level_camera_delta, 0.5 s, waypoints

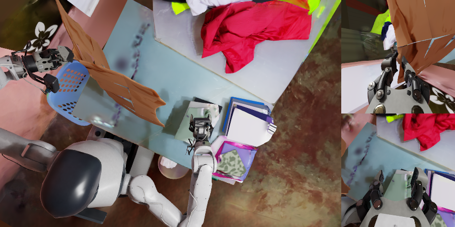R 162 1080 -133, 0 60 80, 100 1 -1, 77. L -344 819 115, 84 47 28, -29 82 -50, 9. Camera 1419, 2 99 -11, 100 -2 0

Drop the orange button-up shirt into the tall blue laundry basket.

R500500500500500500501 L419480500504504496491
